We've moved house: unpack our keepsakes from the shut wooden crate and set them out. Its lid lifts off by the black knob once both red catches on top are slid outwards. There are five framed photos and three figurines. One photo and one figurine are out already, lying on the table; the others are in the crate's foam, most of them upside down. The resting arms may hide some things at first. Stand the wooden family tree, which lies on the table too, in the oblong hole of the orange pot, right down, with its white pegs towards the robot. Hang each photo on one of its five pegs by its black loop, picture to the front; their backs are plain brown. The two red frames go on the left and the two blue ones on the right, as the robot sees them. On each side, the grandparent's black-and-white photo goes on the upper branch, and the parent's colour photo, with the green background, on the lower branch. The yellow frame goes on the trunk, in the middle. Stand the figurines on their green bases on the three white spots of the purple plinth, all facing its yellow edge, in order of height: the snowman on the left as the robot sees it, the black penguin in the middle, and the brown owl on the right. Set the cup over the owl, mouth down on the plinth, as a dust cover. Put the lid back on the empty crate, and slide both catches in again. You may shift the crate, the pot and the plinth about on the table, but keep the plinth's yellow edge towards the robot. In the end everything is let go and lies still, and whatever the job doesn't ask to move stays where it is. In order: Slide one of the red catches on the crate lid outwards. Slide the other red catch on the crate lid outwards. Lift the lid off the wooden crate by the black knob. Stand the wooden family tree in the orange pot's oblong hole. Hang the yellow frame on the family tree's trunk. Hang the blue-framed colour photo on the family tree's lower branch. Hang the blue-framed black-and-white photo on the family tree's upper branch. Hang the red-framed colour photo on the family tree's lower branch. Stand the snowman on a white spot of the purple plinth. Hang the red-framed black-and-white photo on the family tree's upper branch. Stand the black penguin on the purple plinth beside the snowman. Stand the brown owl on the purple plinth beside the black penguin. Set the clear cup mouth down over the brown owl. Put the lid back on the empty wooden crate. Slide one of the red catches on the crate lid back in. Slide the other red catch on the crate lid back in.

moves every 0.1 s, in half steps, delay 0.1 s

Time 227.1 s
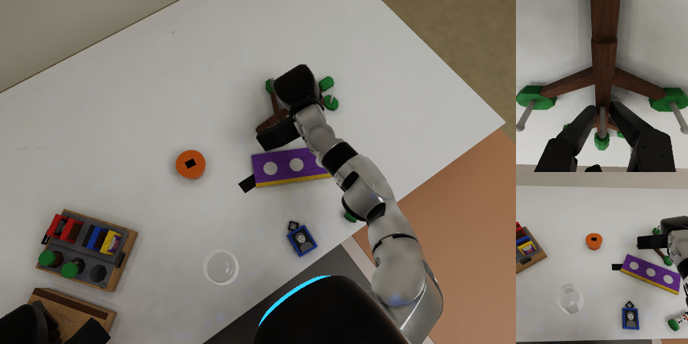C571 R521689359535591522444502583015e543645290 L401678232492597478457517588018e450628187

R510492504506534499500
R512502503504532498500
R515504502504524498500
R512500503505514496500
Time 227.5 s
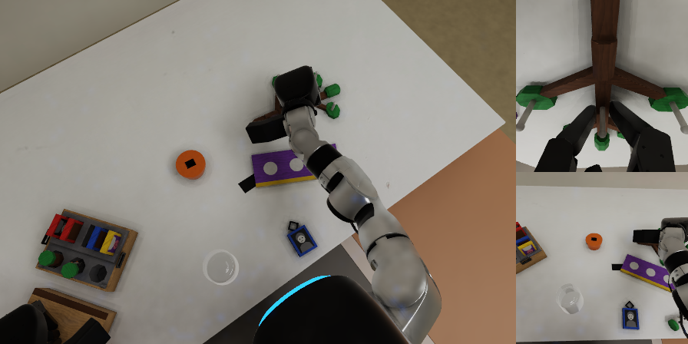C571 R522690359538591516461501592015e537645290 L401678232492597478457517588018e450628187

R505498503505504496500
hold
hold
hold
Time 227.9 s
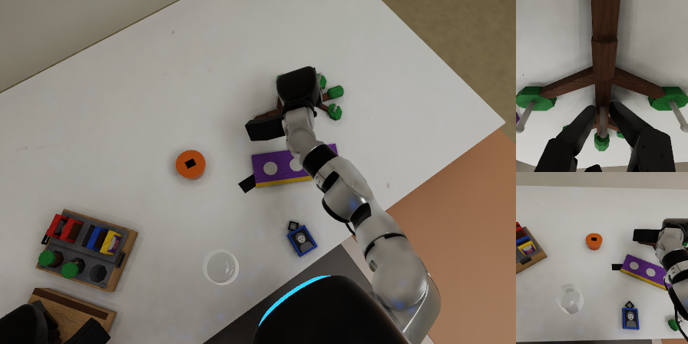C571 R523690359538591516463499593015e536644290 L401678232492597478457517588018e450628187

hold
hold
hold
hold
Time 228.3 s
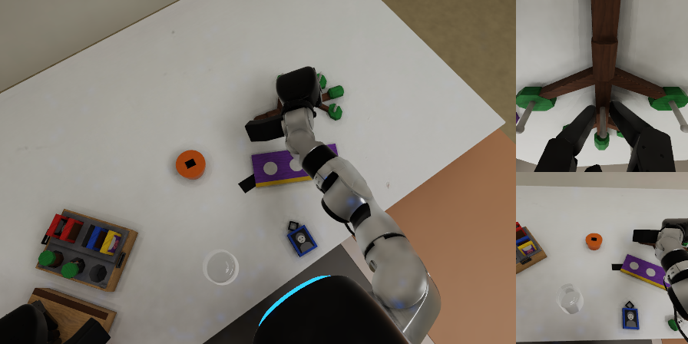C571 R523690359540590516463499593015e536645290 L401678232492597478457517588018e450628187

hold
hold
R499498502500500500525
R499498502500500500525
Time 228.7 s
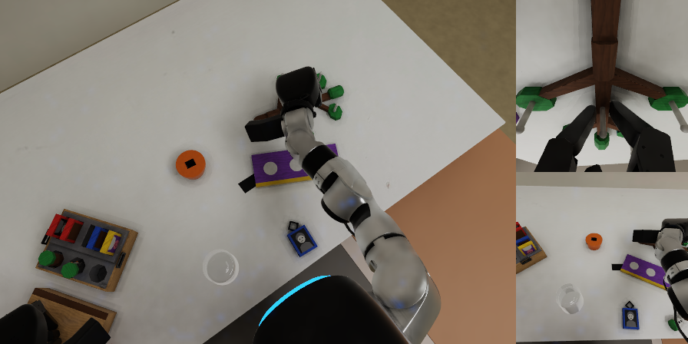C571 R523690359540590516463500593016e535644290 L401678232492597478457517588018e450628187

R499498502500500500517
R500500500500500500513
R500500500500500500510
R500500500500500500508
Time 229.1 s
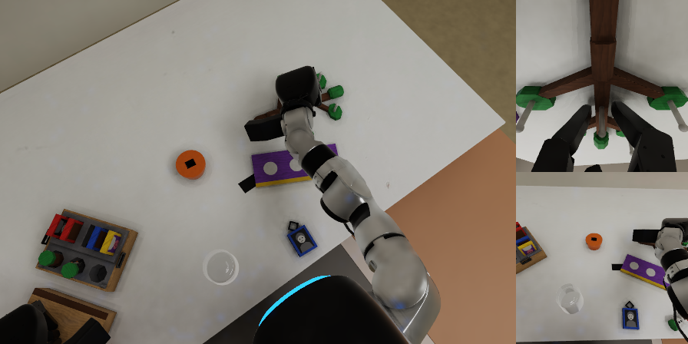C571 R523689360540590516463500593026e535644290 L401678232492597478457517588018e450628187

R500500500500500500507
R500500500500500500507
R500500500500500500507
R502496501495500511506
R506492502491500522506
R503494499486500534506
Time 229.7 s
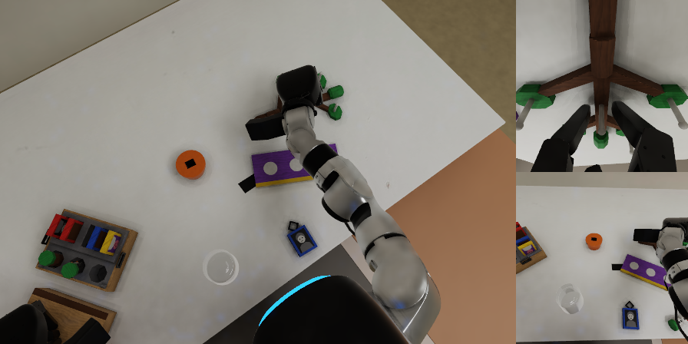C571 R524689360536592515463500593027e537644290 L401678232492597478457517588018e450628187

R500496500486500536506
R500498500485500538506
R502500501485500538506
R503500499485500538506
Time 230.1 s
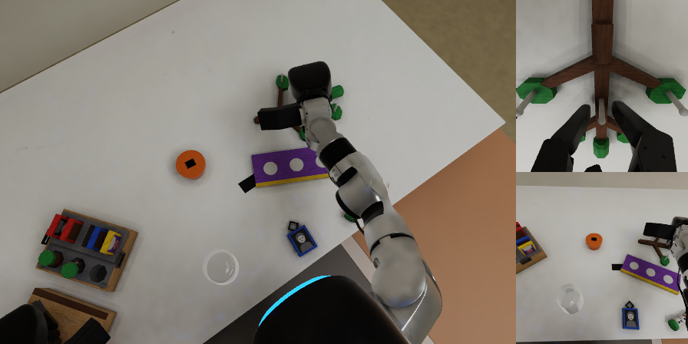C571 R524688360516598507463499593027e543644291 L401678232492597478457517588018e450628187

R506502499486500536506
R509508501486502534506
R506514502487502532506
R507514500491502522506
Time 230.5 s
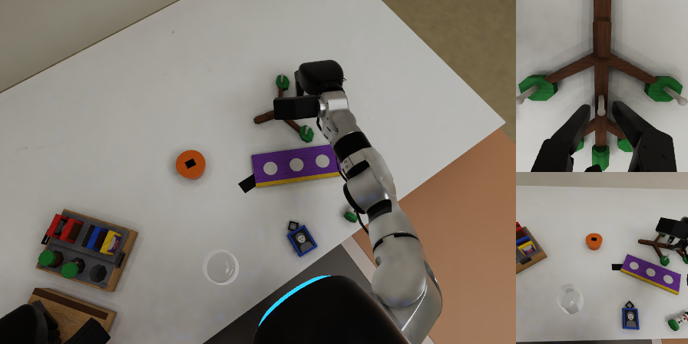C571 R525689361498600500463499593027e545641293 L401678232492597478457517588018e450628187

R507508497494502513506
R506502499498502506506
R502498501500502504506
R502498501501502503506
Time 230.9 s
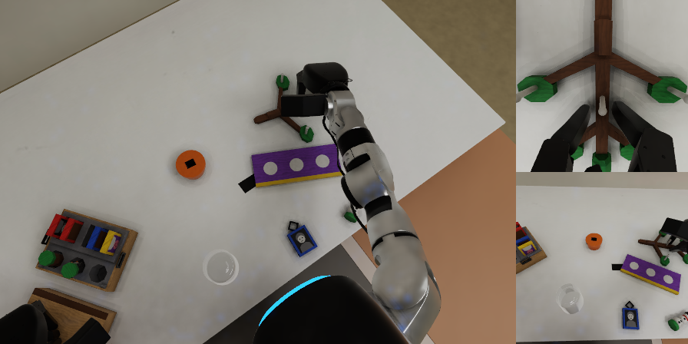C571 R525690360493600498463500593027e544639294 L401678232492597478457517588018e450628187

R504500500499502502506
R502498501501502503506
R503500499499502502506
R499498502499500502506
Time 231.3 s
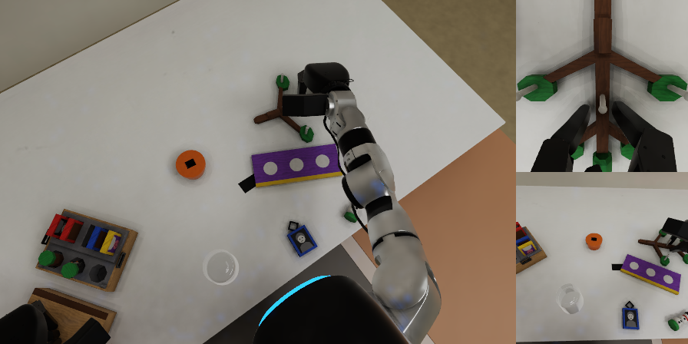C571 R526690361492600498464499593027e544639294 L401678232492597478457517588018e450628187

R500500500500500500506
R503504499500500500506
R500502500501498498506
R500500500500500500506
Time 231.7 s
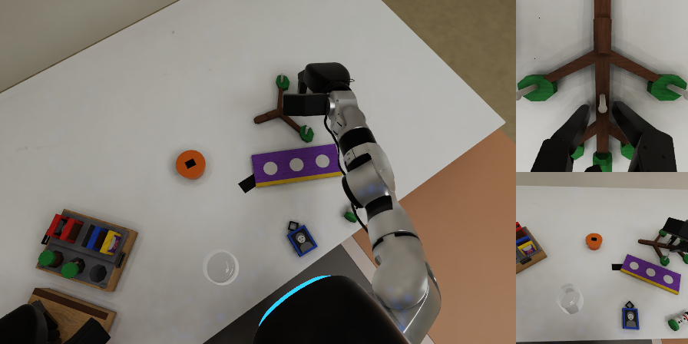C571 R526690361492600498464499593027e544639294 L401678232492597478457517588018e450628187

R500500500500500500506
R497498501500500500506
R499498502500500500506
R500500500500500500478 L501502498500500500522
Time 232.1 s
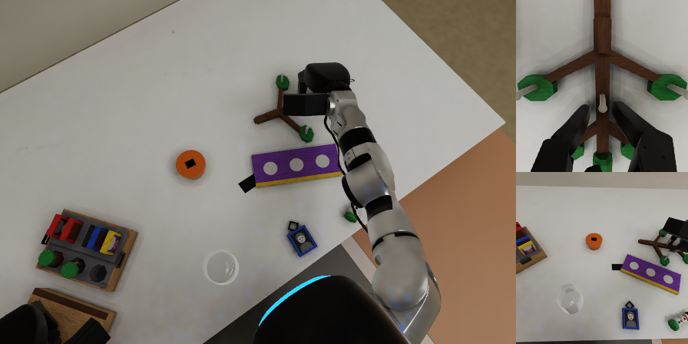C571 R526690361492600498464499593027e544639294 L401678232492597478457517588018e450628187

R498502499500500500478 L500500500500500500522
R498500499500498500486 L500500500500500500514
L500500500500498500511
L499498502500500500509
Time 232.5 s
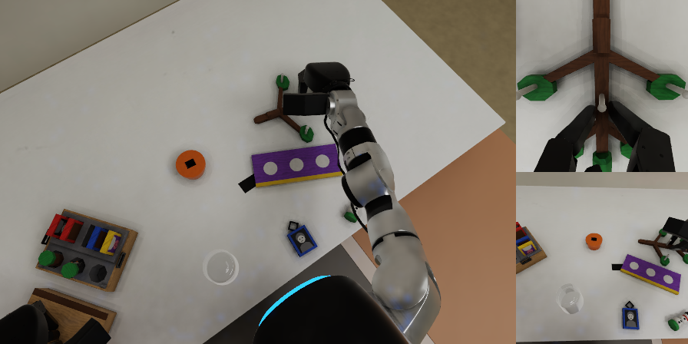C571 R526690361492600498464499593015e544638294 L402678232493597477457518588025e450628187

L498500499500500500508
L498500499500498500508
L499498502500500500507
R500478500 L500472500500500500507
R498454499501500498500 L499444497500498500507
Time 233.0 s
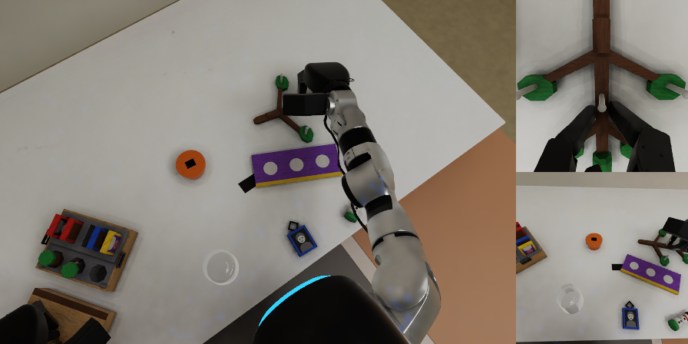C571 R526690360493600497463500593015e546640293 L402678231493597476456519588026e450627187

R485440493511494498500 L501436506503500499507
R470436491521488497500 L499440523509504501507
R445426475539474491500 L510458537513508499506
R425410465552464486500 L519472545513512494506
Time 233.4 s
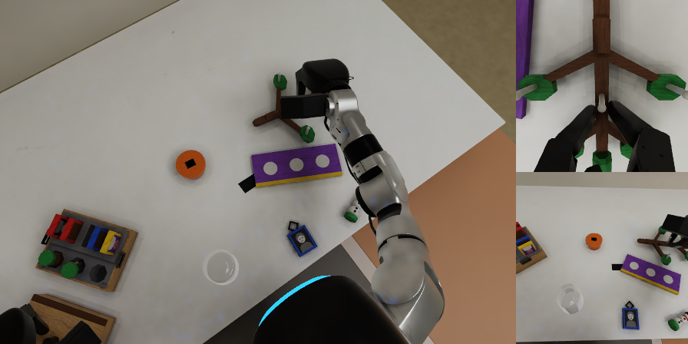C571 R520681355498600508452492587015e553646289 L403670232495597478458518589027e449623187

R414400457563456483500 L539474577517526487506
R410398455567454481500 L554476601521538482506
R414406453568454479500 L565484610519550481506
R418410453569456480500 L570492606515556481506
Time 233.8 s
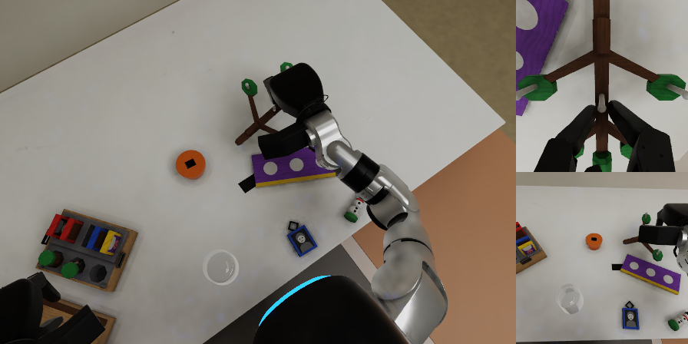C571 R505668347502592539428474565015e557649287 L410664249498600492478508597027e447625192

R420416454568456482500 L571498602510564488506
R420420454567456481500 L569496601505568496506
R418424453567454481500 L556496583502560504506
R417426455568454482500 L547498568499552509506
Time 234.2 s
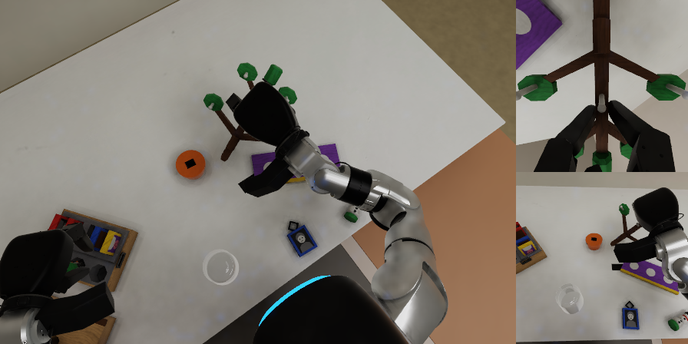C571 R490657337496570571410467528015e556648287 L421662269502600500516500599027e443631204

R418432453568454482500 L525500535498530506506
R417436452567454481500 L513500513500516504506
R417442452567454481500 L503496502502506501506
R417448455565454480500 L506492506503504499506
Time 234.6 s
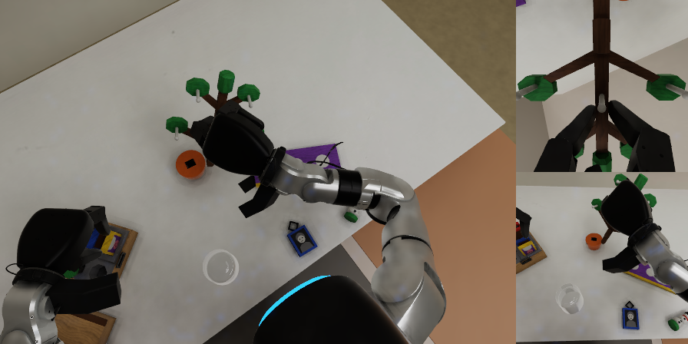C571 R474647326477540589404477485015e552645290 L424663272499600497528503596027e443633211

R425458462560460484500 L503490507503502499506
R428464464555462485500 L505488508504502500506
R450478478539474491500 L505490508504502500506
R471488493524486496500 L506492506503502499506
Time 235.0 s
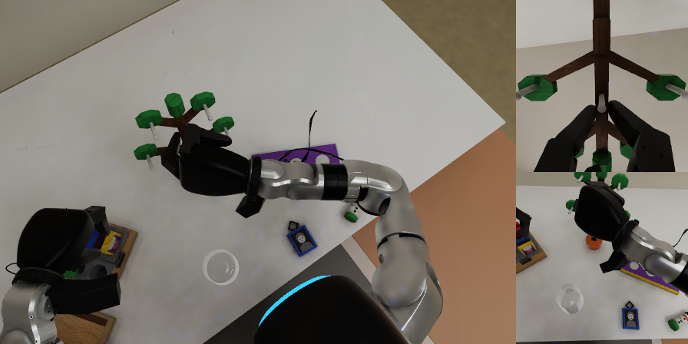C571 R461643317456514589410499456015e547642292 L424663273499600498529502596027e443633211

R488508504511496502500 L502494504503500499505
R493520507506500506500e491504499 L501496503502500501505
R497508512504502509500e494500501 L500498500500500500506
R500492514504504509500 L498500499500500500506
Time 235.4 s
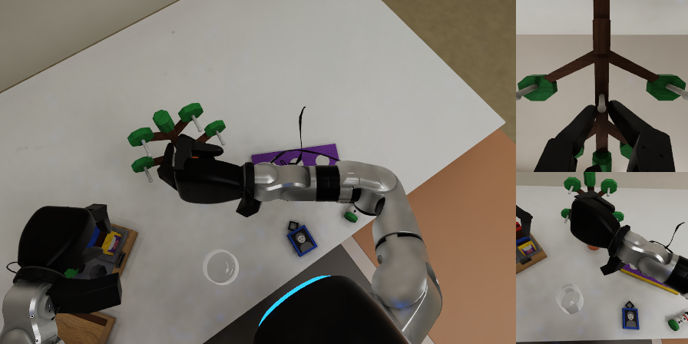C571 R459649316452511587413504451015e546642292 L425662273499600499530501596027e443633211

R501478517501506510500 L498500499500500500505
R501472517501506510500 L498500499500500500505
R501474517502506508500 L500500500500500500506
R501474517502506508500 L500500500500500500506
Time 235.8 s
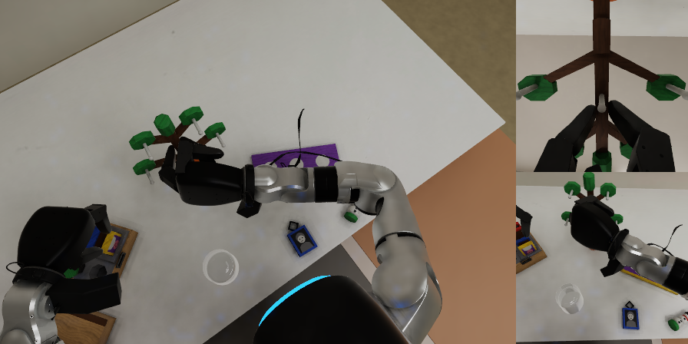C571 R459650316452511587413504452015e546642292 L425662273499600499529502596027e443633211

R500476514500504507500 L500500500500500500505
R500482507500502507500 L500500500500500500505
R501492503 L500500500500500500506
L500500500500500500506
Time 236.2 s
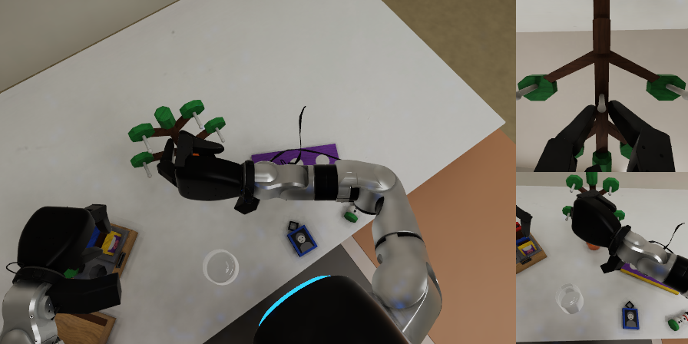C571 R460647318454509588411501453015e545641293 L425662273499600499529502596027e443633211

L500500500500500500505
L500500500500500500505
L500500500500500500506
L500500500500500500506
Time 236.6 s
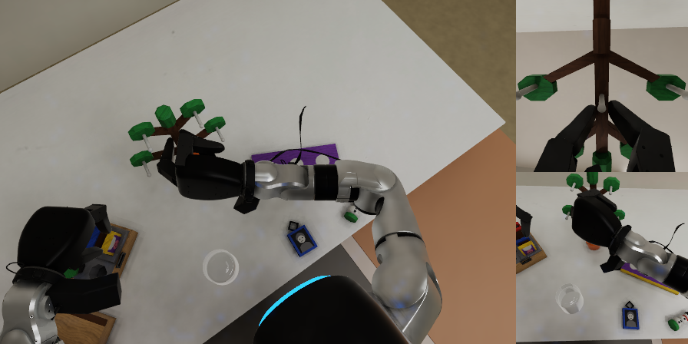C571 R460647318454509588412500453015e546642292 L425662273499600499529502596027e443633211

L500500500500500500505
L500500500500500500505
R500506500 L500500500500500500506
R498512499 L500500500500500500506
R498514499498500499500 L500500500500500500505
R498512499 L500500500500500500505
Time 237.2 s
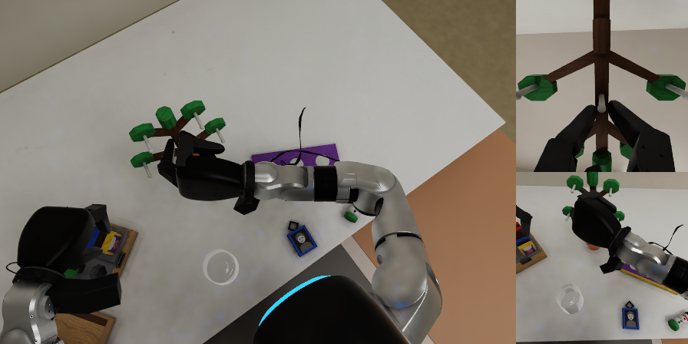C571 R459648318454509588411500454015e545642292 L425662273499600499529502596027e443633211

R498514499e495488504 L500500500500500500506
R499518497e494488506 L500500500500500500506
R499522497 L500500500500500500505
R502518501 L500500500500500500505
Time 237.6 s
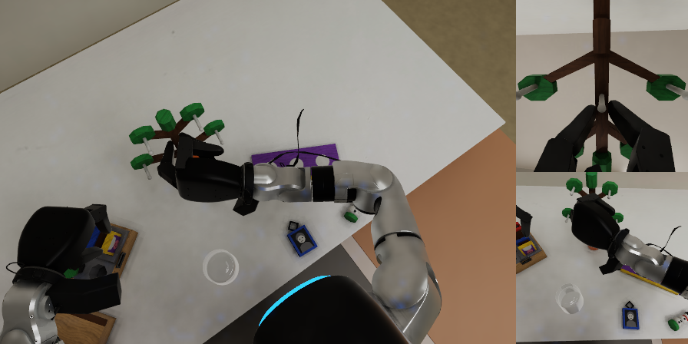C571 R459650317453510588412500453015e545642292 L425662273499600499529501596027e443633211

R501514503 L500500500500500500506
R500518500 L500500500500500500506
R501522498 L500500500500500500505
R501516498e495492504 L500500500500500500505
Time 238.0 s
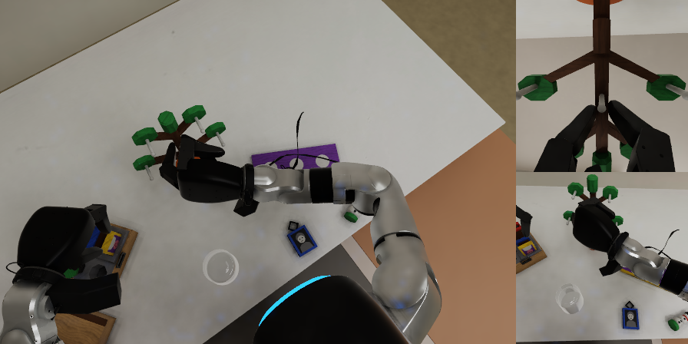C571 R459653318454510588411500454015e544642292 L425662273499600499529501596028e443633211

R499516497e492490505 L500500500500500500506
R499520497 L500500500500500500506
R502522501 L500500500500500500505
R500514500 L500500500500500500505
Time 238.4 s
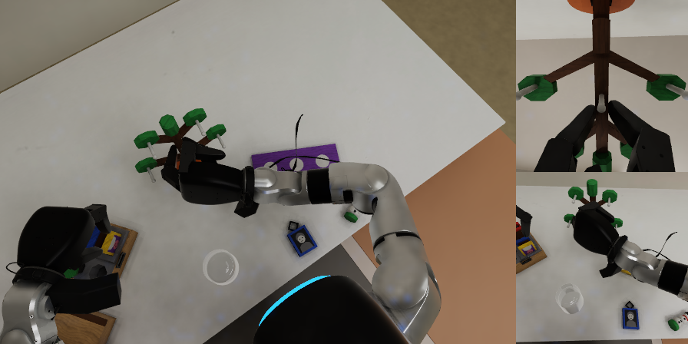C571 R459655318454509588412500453015e543642292 L425662273499600499529501596028e443633211

R500516500 L500500500500500500506
R501518498 L500500500500500500506
R501522498 L500500500500500500505
R501516498e492494502 L500500500500500500505
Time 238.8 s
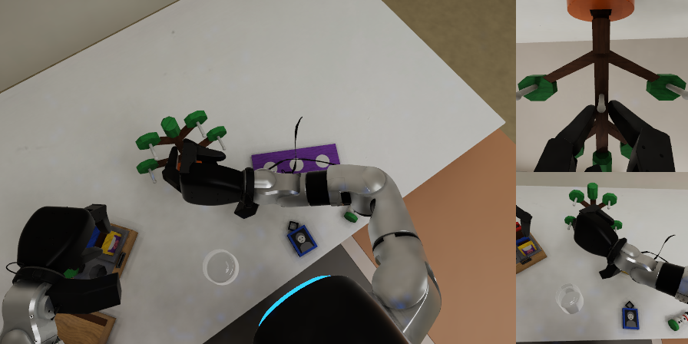C571 R459658318454510588411500454015e543643292 L425662273499600499529501596028e443633211

R500510500e492490505 L500500500500500500506
R501508498 L500500500500500500506
R502506501 L500500500500500500505
R502504501 L500500500500500500505
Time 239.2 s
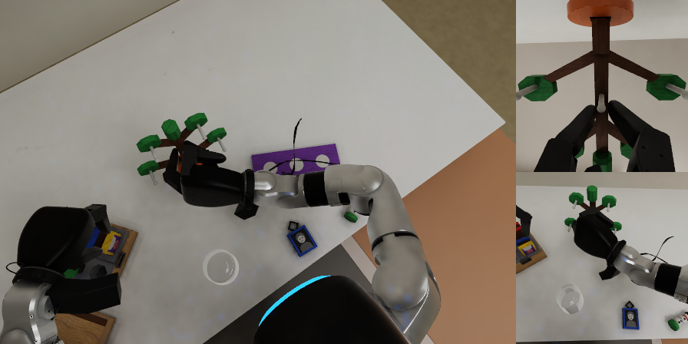C571 R459658317453509588412500453015e542642292 L425662273499600499529501596028e443633211

R502504501 L500500500500500500506
R502504501 L500500500500500500506
R502504501 L500500500500500500505
L500500500500500500505
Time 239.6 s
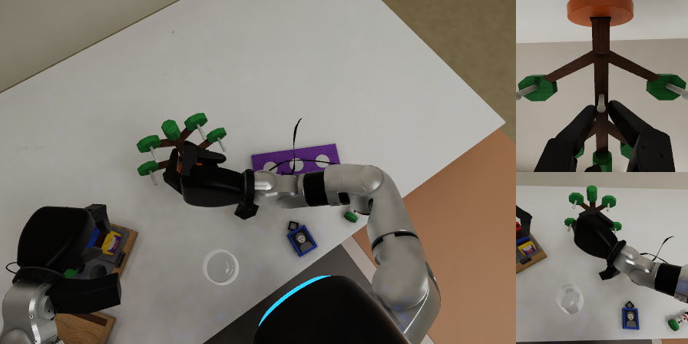C571 R459658317453509588412500453015e542642292 L425662273499600499529501596028e443633211

L500500500500500500506
L500500500500500500506
L500500500500500500505
L500500500500500500505
L500500500500500500506
R502502501501502498525 L500500500500500500532
R502502501501502498525 L500500500500500500532
R500500500500500500517 L500500500500500500526
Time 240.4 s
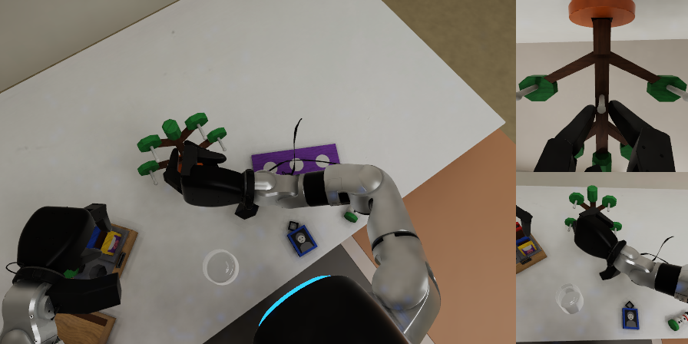C571 R460659318455510588411501454021e542642292 L425662273499600499529501596042e443633211

R497496498501498503512 L500500500500500500518
R497496498501498503510 L500500500500500500513
R498496499499500502508 L500500500500500500510
R498498499499500502507 L500500500500500500508
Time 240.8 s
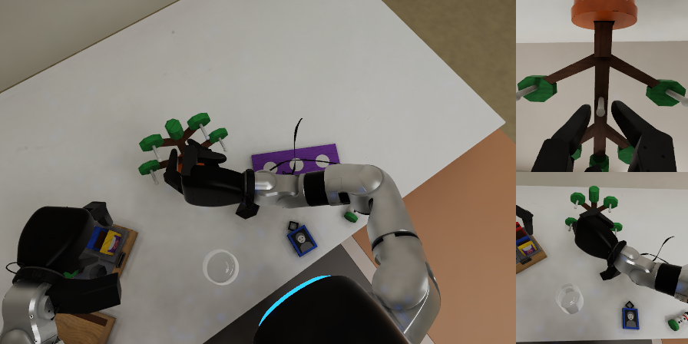C571 R459659318454510588411501454026e542642292 L425662273499600499529501596053e443633211

R498498499499500502507 L500500500500500500507
R498498499500500500507 L500500500500500500506
R500498500500500500507 L500500500500500500506
R515496469500500500506 L500500500500500500506
R531494439500500500506 L500502500500500500506
R535490430498498503506 L500526500500500500506
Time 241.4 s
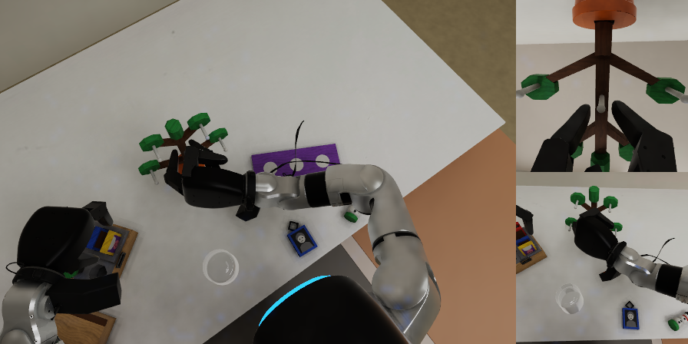C571 R463658313455510589411500455027e545642292 L425662273499600499529501596054e443634211

R528490437494494506506 L500552500500500500506
R525484457482492517506 L500544500500500500506
R525482471470492526506e526498500 L499524497499500502506
R529474480455488538506e531500496 L499510497497502501506
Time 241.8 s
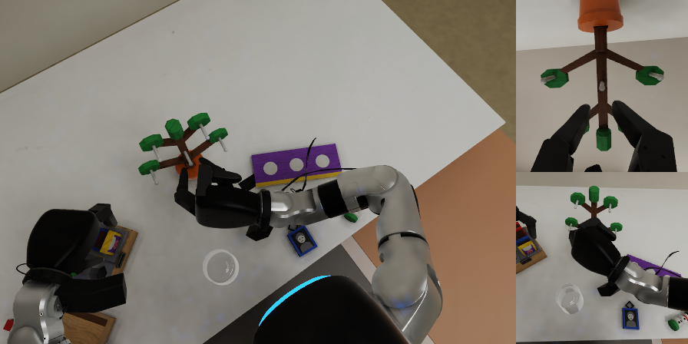C571 R467656306451514586413489452027e550642292 L424667274499600500529500596054e443635211

R534468484446486544506 L502508497497502501506
R537470483441486548506 L501508498498500499506
R534462484439486551506 L501506498498500499506
R535458486439486551506 L501504498497500501506
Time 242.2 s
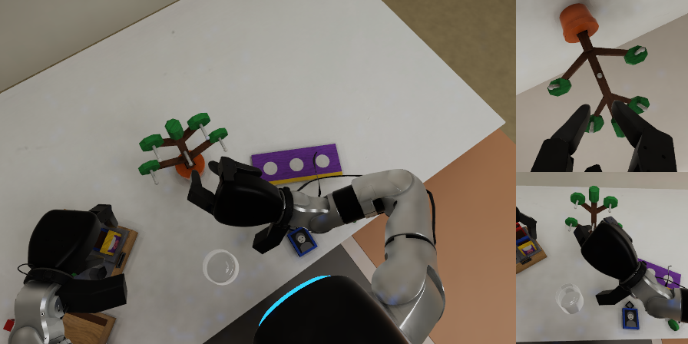C571 R473651303439528574425450457027e557643290 L425668273499600499529501596054e443635211

R536458485439486551506 L501504498497500501505
R534460484441484552506 L500502500500500500505
R533462481441484552506 L500500500500500500506
R533462481439484551506 L500500500500500500506
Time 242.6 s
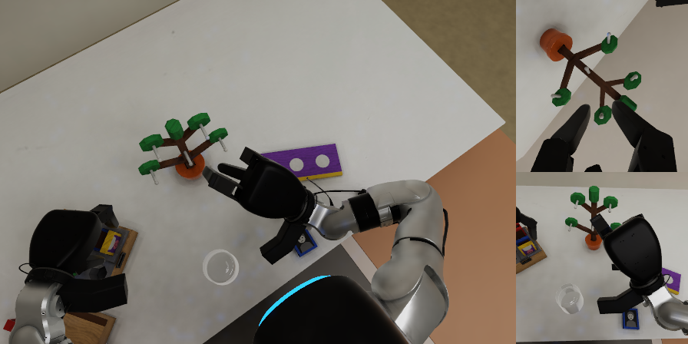C571 R480645302425531559449417479027e564646286 L425668273499600499529501596054e443635211

R534460479439482551506 L500500500500500500505
R534460479442482551506 L500500500500500500505
R534460479442482551506 L500500500500500500506
R530464479448484545506e523520467 L500500500500500500506
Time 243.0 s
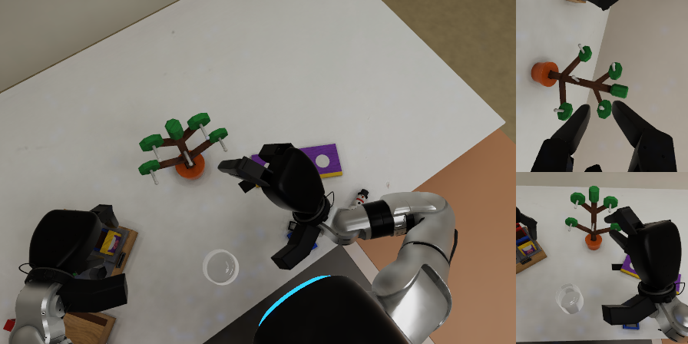C571 R486639300413525542477403509027e569648281 L425668273499600499529501596054e443635211

R525468480453486541506e519520467 L500500500500500500505
R515478484474490526506 L500500500500500500505
R506488487490492512506 L500500500500500500506
R500500488496494502506 L500500500500500500506
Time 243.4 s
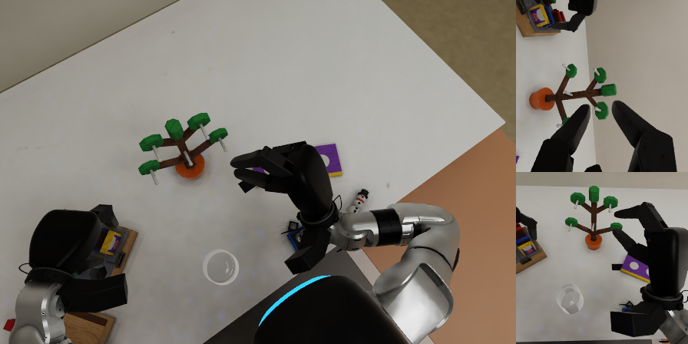C571 R489634299407516534494404527027e571651278 L425668273499600499529501596054e443635211

R501504491497496501506 L500500500500500500505
R501504491498498499506 L500500500500500500505
R501504491498498499506 L500500500500500500506
R501504491498498499506 L500500500500500500506
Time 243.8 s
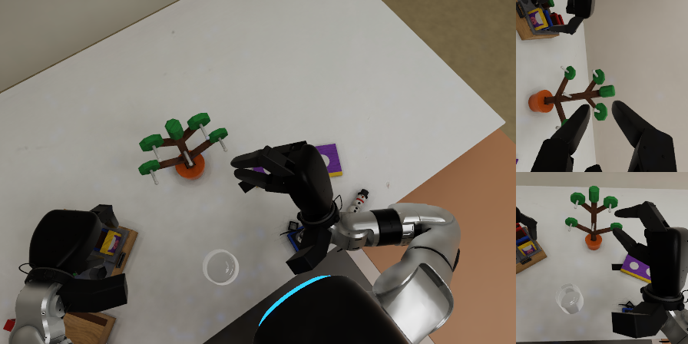C571 R489634299407515534494404528027e571651278 L425668273499600499529501596054e443635211

R500506493499498497506 L500500500500500500505
R499504494501498498506 L500500500500500500505
R499500497500498500506 L500500500500500500506
R498500499500500500506 L500500500500500500506
